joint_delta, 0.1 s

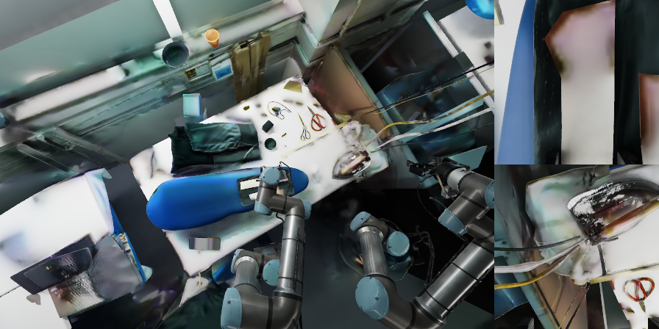R joints 44 -127 111 -96 -70 -42, 375 -367 426, 49 -2 -87, 0 100 -2, 88. L joints 65 -94 120 -115 -89 -115, 437 250 151, -2 2 -100, -100 1 2, 49. Camera 391 354 1364, 12 -3 -99, -22 -98 0

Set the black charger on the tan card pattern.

L501493452552500425519
